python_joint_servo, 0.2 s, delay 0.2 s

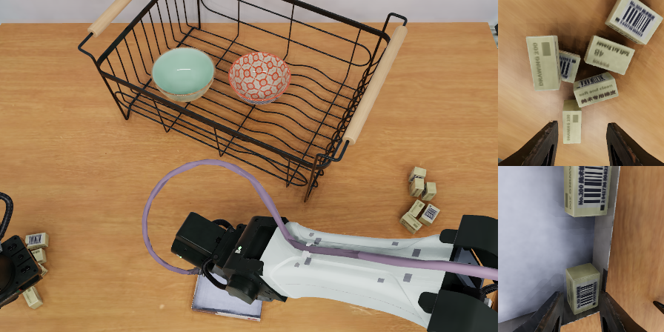R joints 62 107 65 -40 24 -21, 226 -25 28, 41 -7 -91, 90 -13 42, 27. L joints 9 63 33 -51 0 -29, 176 332 47, 14 2 -99, 61 -79 7, 37. Camera 0 -9 721, 49 0 -87, 0 -100 0
right.servo_j([1.090, 1.870, 1.134, -0.690, 0.418, -0.375])
right.gripper.move(0.027)
left.servo_j([0.156, 1.108, 0.571, -0.889, 0.006, -0.513])
left.gripper.move(0.037)

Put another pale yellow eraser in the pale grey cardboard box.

right.servo_j([0.975, 1.573, 1.004, -0.884, 0.362, -0.062])
right.gripper.move(0.026)
left.servo_j([0.160, 1.275, 0.572, -0.886, 0.007, -0.483])
left.gripper.move(0.036)
